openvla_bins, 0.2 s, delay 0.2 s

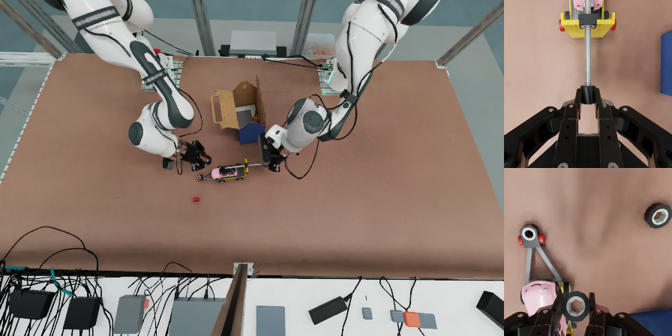R -209 -36 903, 39 21 90, -5 -97 25, 32. L 68 -21 883, -33 32 89, -11 -95 30, 20. Camera 932, 1 -32 -95

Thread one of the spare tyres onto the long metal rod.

133 132 123 129 155 118 0 128 128 128 128 128 128 0
